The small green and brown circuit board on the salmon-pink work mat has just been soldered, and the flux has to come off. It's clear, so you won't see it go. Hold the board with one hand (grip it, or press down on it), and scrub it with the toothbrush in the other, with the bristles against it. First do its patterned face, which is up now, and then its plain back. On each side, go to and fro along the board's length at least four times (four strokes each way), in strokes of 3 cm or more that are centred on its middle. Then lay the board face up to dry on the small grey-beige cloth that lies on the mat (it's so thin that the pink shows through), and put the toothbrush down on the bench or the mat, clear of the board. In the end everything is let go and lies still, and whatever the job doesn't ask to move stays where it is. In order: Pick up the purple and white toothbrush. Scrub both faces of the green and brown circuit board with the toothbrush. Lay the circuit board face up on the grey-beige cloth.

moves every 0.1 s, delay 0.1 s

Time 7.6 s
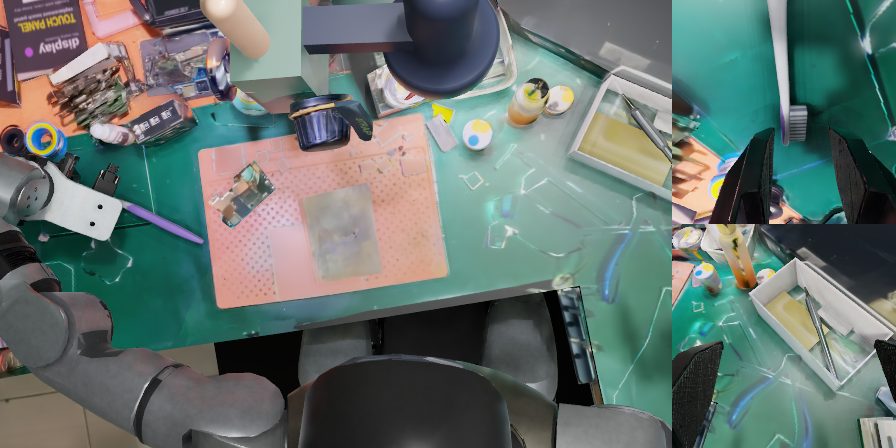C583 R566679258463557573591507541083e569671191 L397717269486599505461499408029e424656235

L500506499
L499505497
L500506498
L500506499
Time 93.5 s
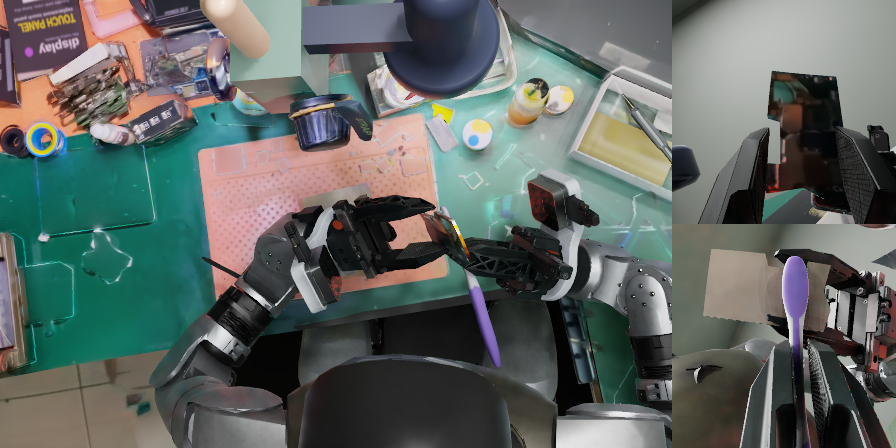C583 R506672251415448511454581536007e561685208 L505663257582443509537540416035e443689220

R508484493
R509479493
R509479493
R509478494e505495493
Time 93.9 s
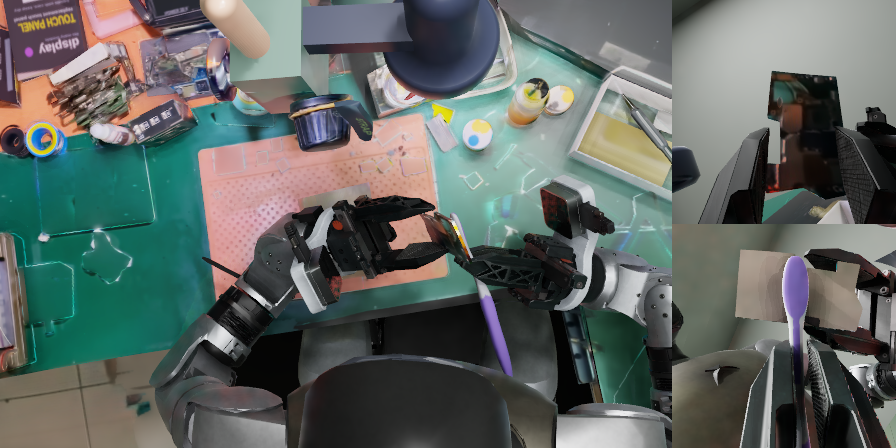C583 R509666249415449511455582535007e562684206 L505663256582443509537540416035e443689220

R504491497e498501496
R499502500
R495512503
R494515503498500497493
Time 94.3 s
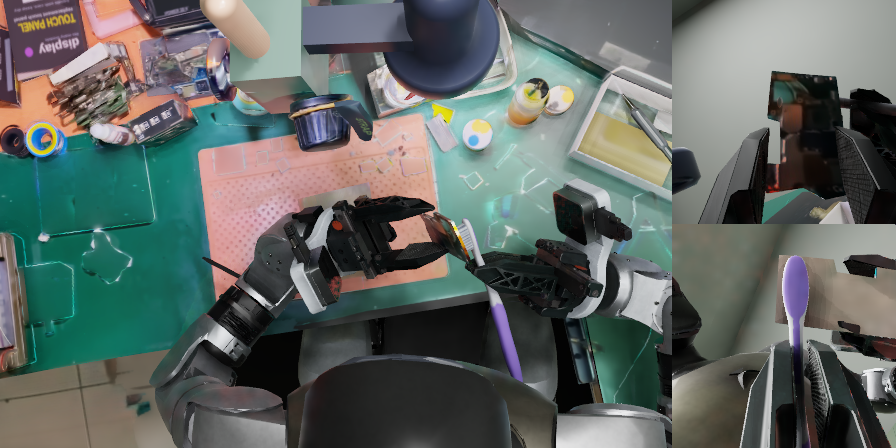C583 R511662248416447510453581536007e562684205 L505663256582443509537540416035e443689220

R492517503497500497493
R493516503497500497493
R493515503498500497493
R494514502498500496493
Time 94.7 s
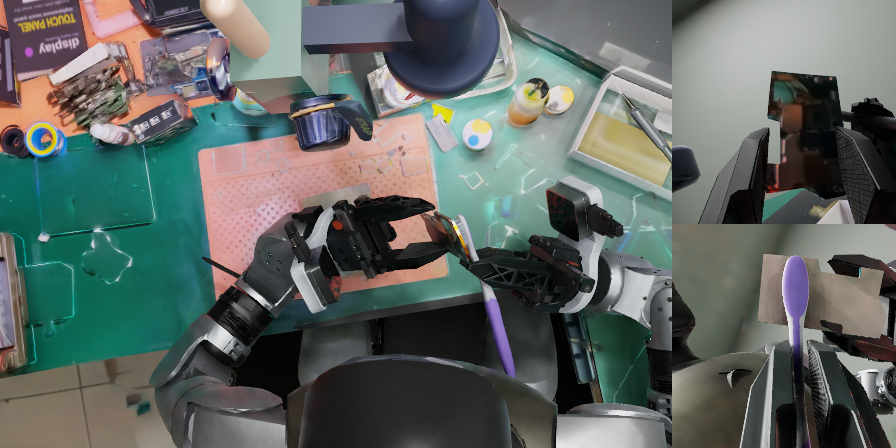C583 R509665249416446511453581536007e561685206 L505663257582443509537540416035e443689220

R494513502498500497493
R494513502497499497493
R494513502497499497493
R494512502497499497493
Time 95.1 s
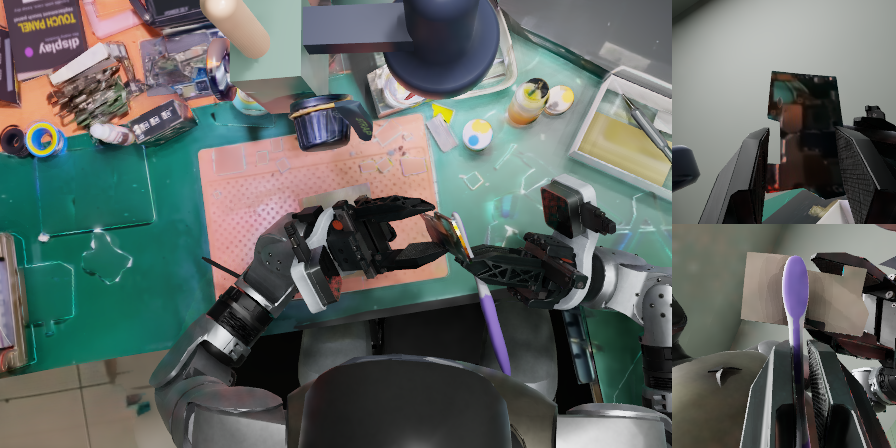C583 R508667249416447511454581536007e560685207 L505663257582443509537540416035e443689220

R494512501498500498493
R494512501498500498493
R494512502498500497493
R494512502498499497493
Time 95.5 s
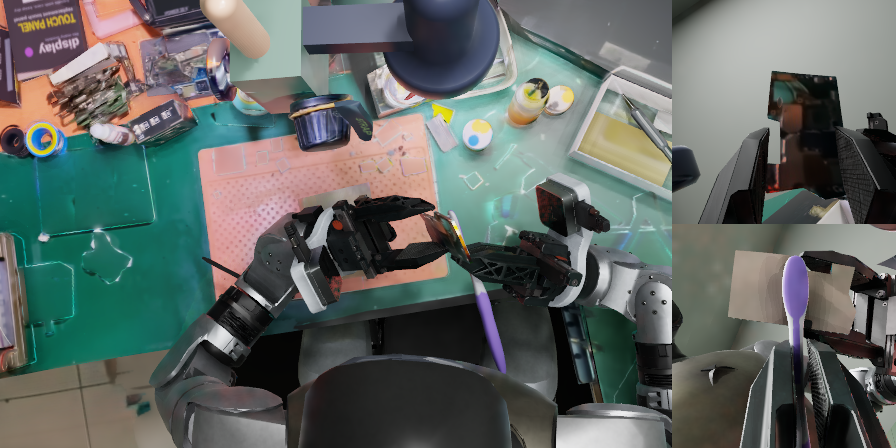C583 R508668250416447511453581536007e559686207 L505663257582443509537540416035e443689220

R495512502498500497493
R495512501497500497493
R495511501498500497493
R495511501498500498493
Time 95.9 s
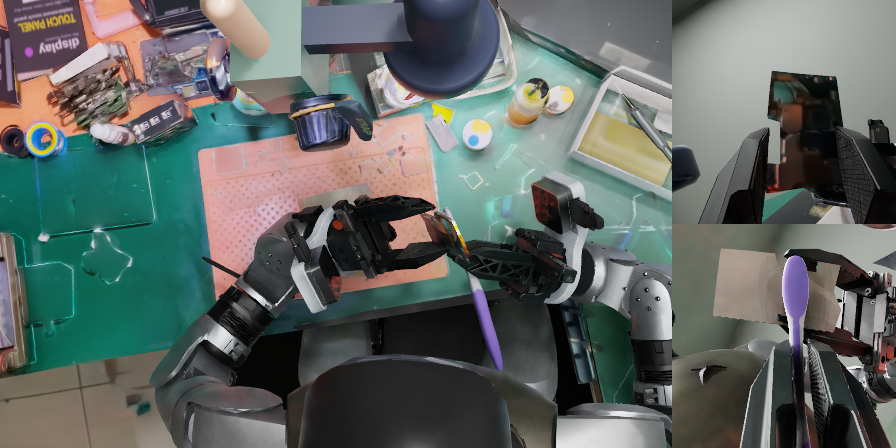C583 R507670250416447511454581536007e559686208 L505663257582443509537540416035e443689220

R495510501
R496508500498499498493
R497506500
R497506500498499498493
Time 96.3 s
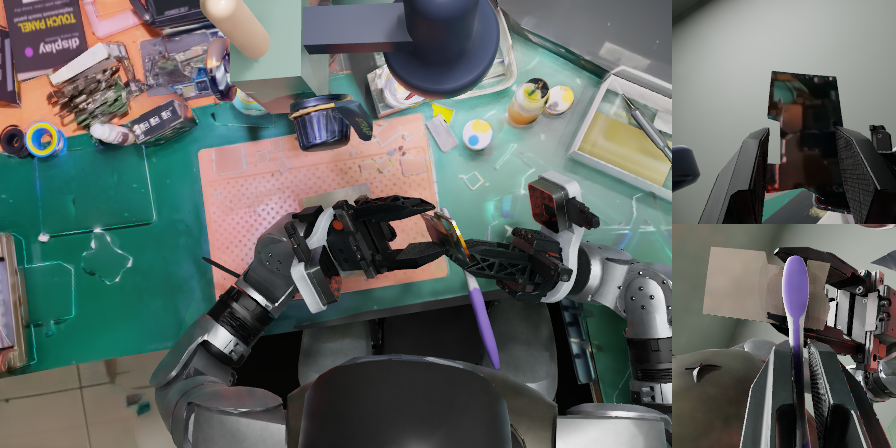C583 R506671251416447511454581536007e558687208 L505663257582443509537540416035e443689220

R497506500498500498493
R497506499
R497505500
R498504499
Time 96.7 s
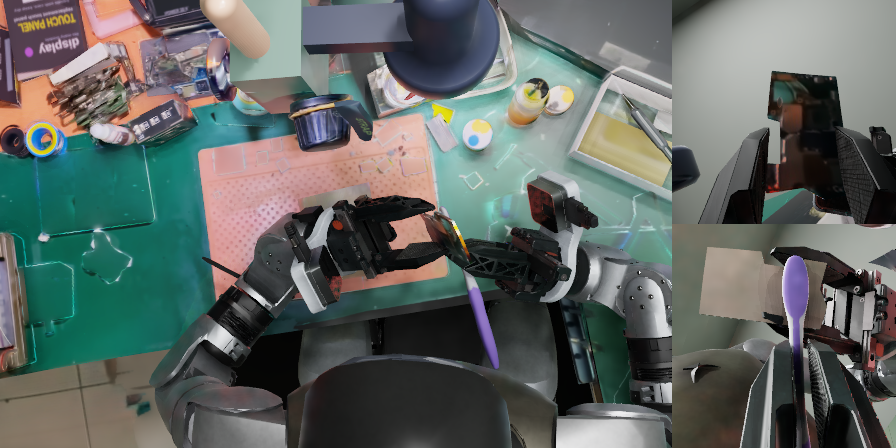C583 R506672251415448511454582536007e558687208 L505663257582443509537540416035e443689220

R499503500
R499501499
hold
hold
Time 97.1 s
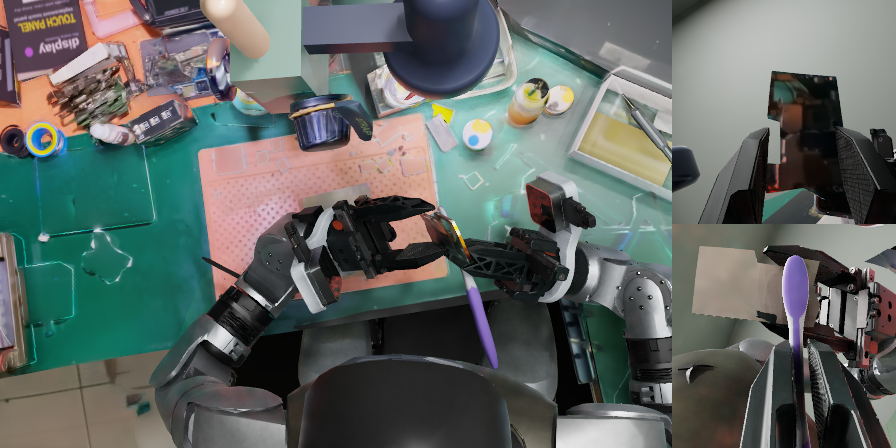C583 R506673251415449512456583535007e558687208 L505663256582443509537540416035e443689220

hold
hold
R505501502502500495493 L496504500498499503490
R509503505505501490493 L492509500495499507490
R512503507507502487493 L490510501494498509490
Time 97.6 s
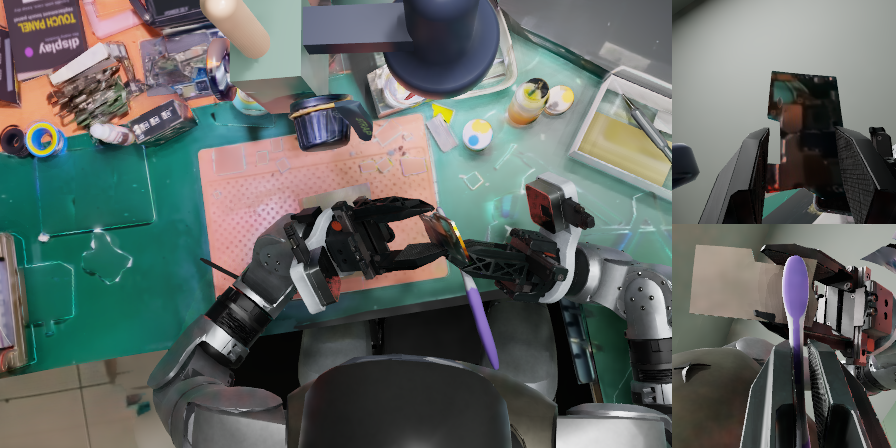C583 R506674251413453511459584535007e559686208 L504665256583446510536540416035e442688219

R514502509508503487493 L488509501494498508490
R514503510508503486493 L487508501494498508490
R514502510508503486493 L487509501494498508490
R513503510508504486493 L487508502494498508490
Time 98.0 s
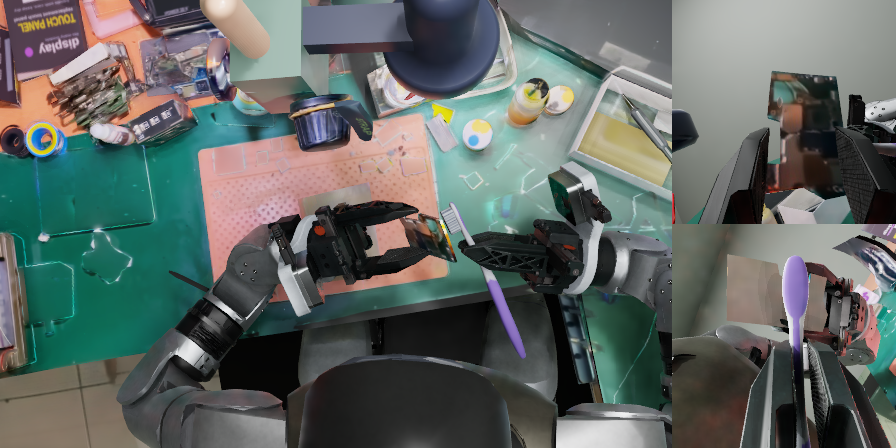C583 R510676253405469509475587542007e565683210 L500670256590459515532537413035e435683216

R514504511508504486493 L487509502494498508490
R513505511508504487493 L488509502494498508490
R512506512509504486493 L488509502494498508490
R511507512509504486493 L488510502493498508490
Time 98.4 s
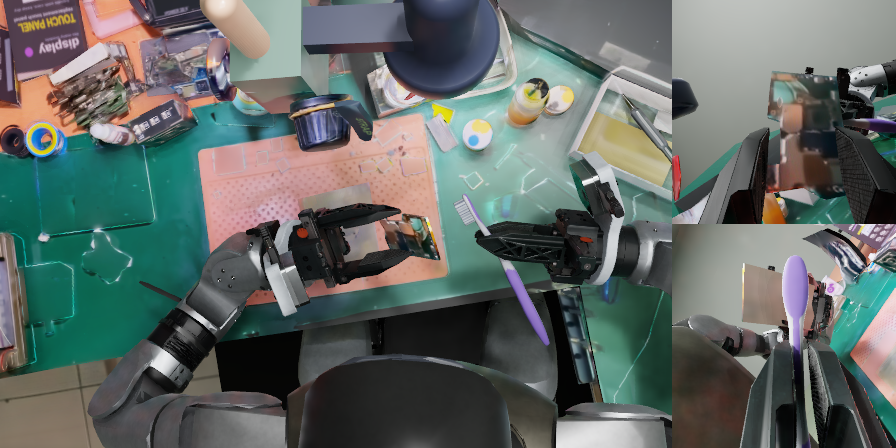C583 R513679255402484509491587548007e568680212 L496674256594470519529534411035e430678214

R510507513510504486493 L488509502494498508490
R509509513509504486493 L488510503494498508490
R508510513510504485493 L488511503494498509490
R507509512509503486493 L488511503494497509490
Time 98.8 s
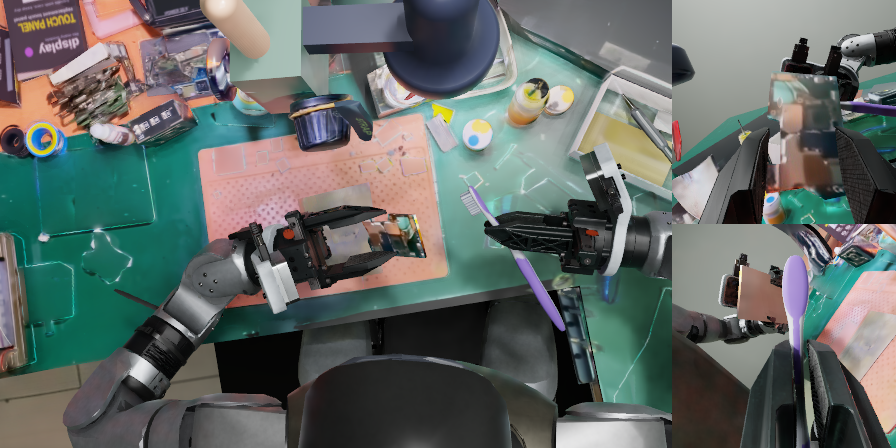C583 R515683257401499510504584555007e570678213 L493678256596481522527531409035e427674212

R506509512510503485493 L489511503494497509490
R505510513510504485493 L489511503494497509490
R505510512509504486493 L490511503494498509490
R504510512509503486493 L489512503494498509490
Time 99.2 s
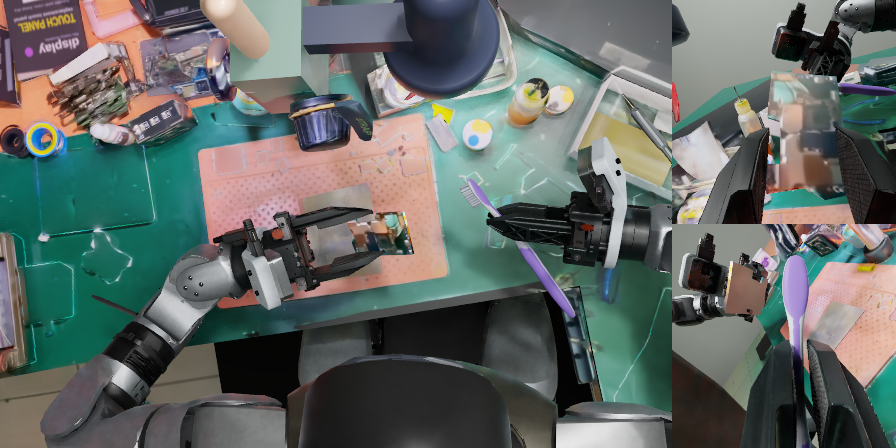C583 R516688260402517513521576562007e571677214 L490683256597496525525526407035e424669211

R504510512509503485493 L489513504494498509490e496491496
R503510511509503485493 L490513504494498509490e497492496
R504511511509503485493 L490513504494498509490
R504512510509503485493 L490513504494498510490
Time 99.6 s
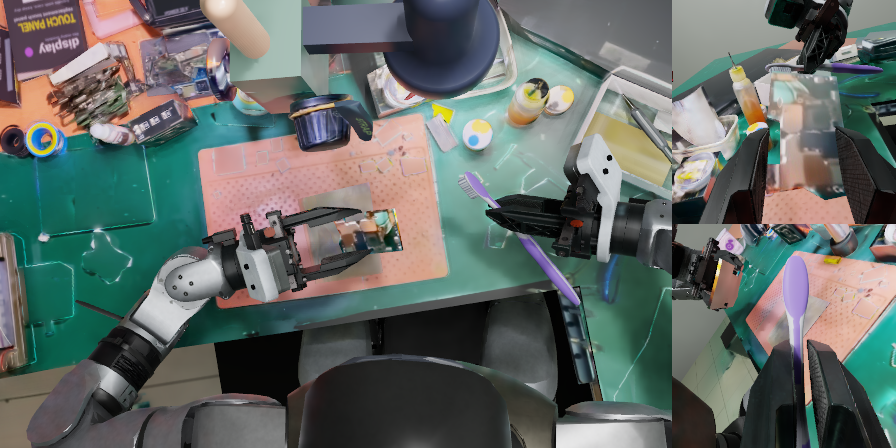C583 R516692262406530517533567566007e572676215 L487688257596507526524522405035e423666211

R504512510509503485493 L490513503494498510490
R504511510509503485493 L491513504494498510490
R504512510509503485493 L491513504494497509490
R504511509509502486493 L491513504494497509490
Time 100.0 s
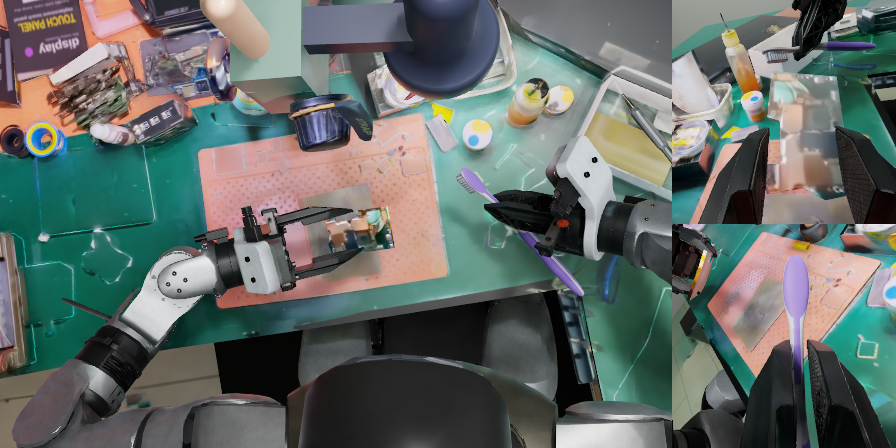C583 R517698264413544522546554571007e572676215 L484693257594521526523518404035e421663211

R504512508509502485493 L491513504494498509490
R504512508509503485493 L491515503493498510490
R504512508509503485493 L491514503493498510490
R504512508508503485493 L491515502493498510490
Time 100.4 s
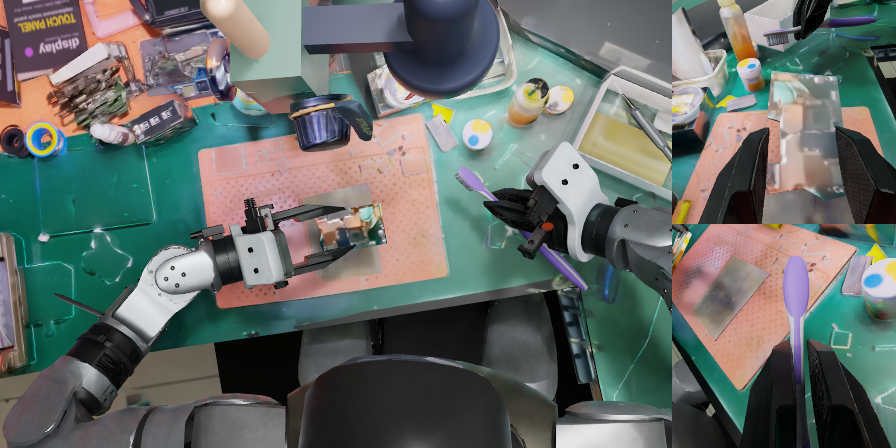C583 R517703265422557528555539574007e571677215 L482698258591533526523513403035e420660212

R504513507508503485493 L492515503494498510490
R503512507508502486493 L493515503494498510490
R503511506508502486493 L493515503494498510490
R503510506508502487493 L494514502494498509490
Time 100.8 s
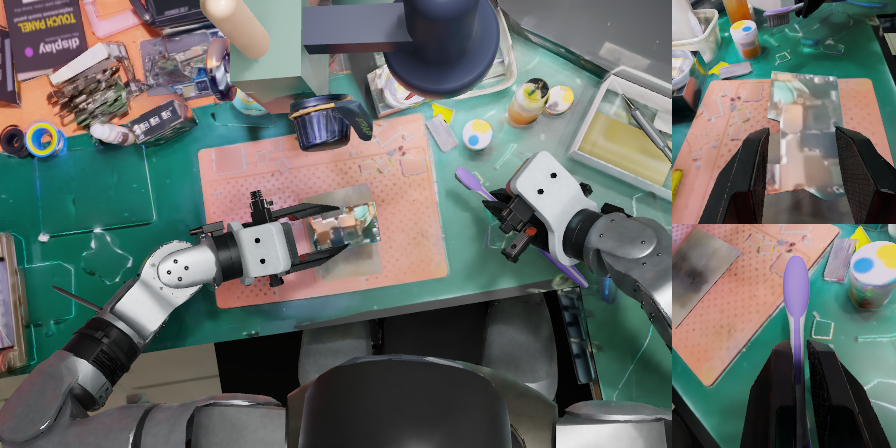C583 R517708266433566534562524575007e571678216 L480703258586545524523508403035e420658214

R503509505508502488493 L494514501495498509490
R504508506507502490493 L494512501496499508490
R503507505505502492493 L495511501497499506490
R503506506504502494493 L496510501498499505490
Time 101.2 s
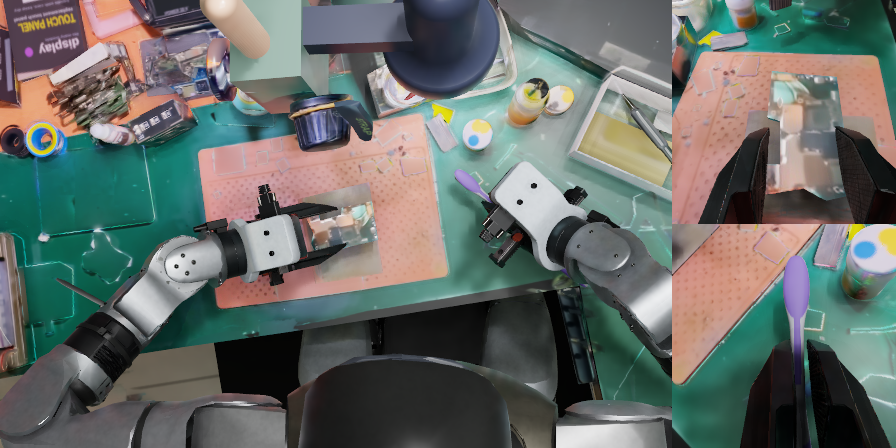C583 R518712266443572539565511575007e570679216 L479707259581553523525503403035e420658215

R503505506504501495493 L497509501498499504490
R503505506504501496493 L496508502499500503490
R502504506504501497493 L497507502499500503490
R503503506504502497493 L496508502499500503490
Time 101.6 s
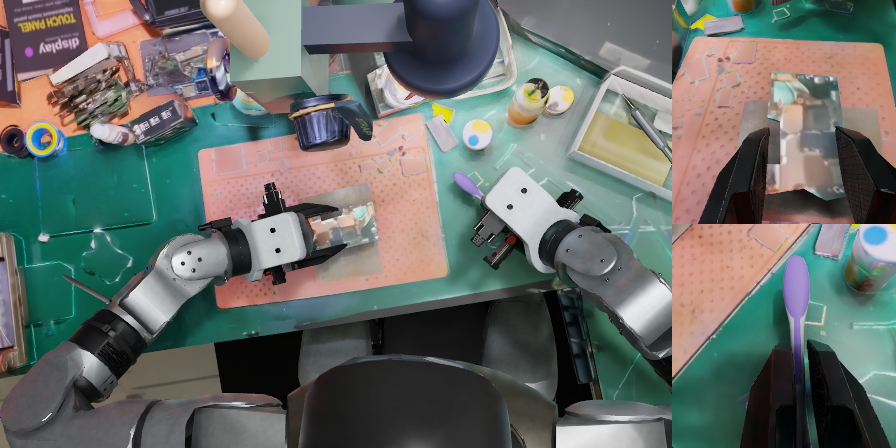C583 R518714266447574541565505576007e569679216 L479710259580556521525502403035e420660216

R503502505503501498493 L495507501500499503490
R502502505 L496506502
R502502505 L495505502
R503503506 L496505502
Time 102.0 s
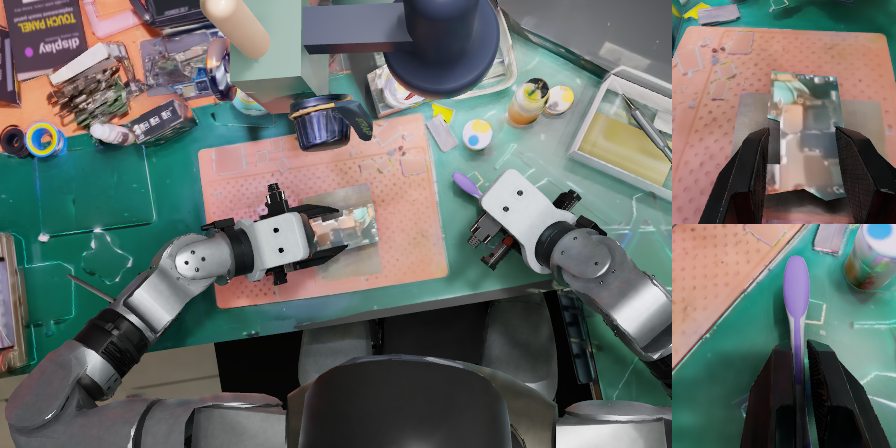C583 R518716266448575542565503576007e569680216 L479712258579558521525501403035e421661216

R503502506 L496505502
R503502506 L497504502
R503502505 L497504503
R503502505 L497504503
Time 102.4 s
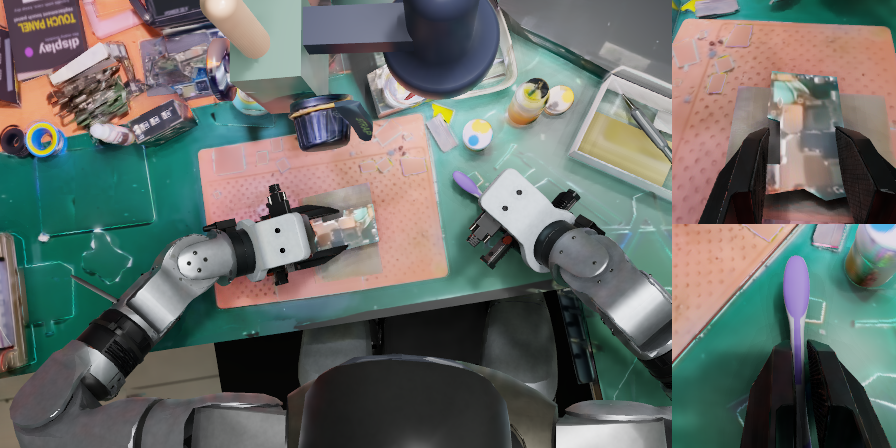C583 R518717266448575542566503575007e569680215 L479714258579558521525501403035e421662216

R503502505 L496505502
R503502505 L496505502
R503502505 L496504502
R503503505 L496504502
